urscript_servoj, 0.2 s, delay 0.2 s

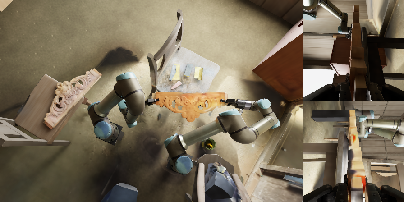R joints 47 -25 53 -33 -55 -86, 576 -445 46, -21 98 -6, 0 6 100, 24. L joints 47 -47 150 -107 103 89, 388 38 18, 55 -83 5, 1 -6 -100, 24. Camera 43 -49 1529, 21 9 -97, 38 -92 0
servoj([0.8183, -0.4294, 0.9203, -0.5778, -0.9602, -1.5046]) # right
rq_move(187) # right
servoj([0.8187, -0.8227, 2.6257, -1.8672, 1.7932, 1.5470]) # left
rq_move(186) # left

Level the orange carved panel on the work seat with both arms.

servoj([0.8261, -0.3822, 0.8765, -0.5544, -0.9624, -1.5164]) # right
rq_move(254) # right
servoj([0.8068, -0.8322, 2.6294, -1.8436, 1.7729, 1.5562]) # left
rq_move(255) # left
